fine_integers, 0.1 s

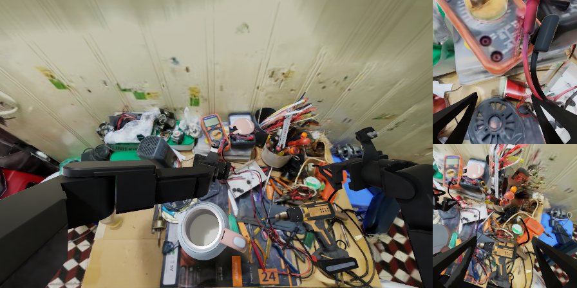R 411 -317 280, 55 16 -82, 26 -96 -1, 99. L 511 34 70, 56 -15 -81, -28 -96 -1, 95. Base. Camera 219 27 730, 50 0 -86, -1 -100 0
41075,-31674,27985,-28869,-3815,-9124,9936,51106,3411,6954,28902,-4140,9341,9490,0,0,0

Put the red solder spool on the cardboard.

41086,-31649,27989,-28858,-3821,-9144,9936,51308,1715,6732,28916,-4091,9381,9580,-14,1,-2
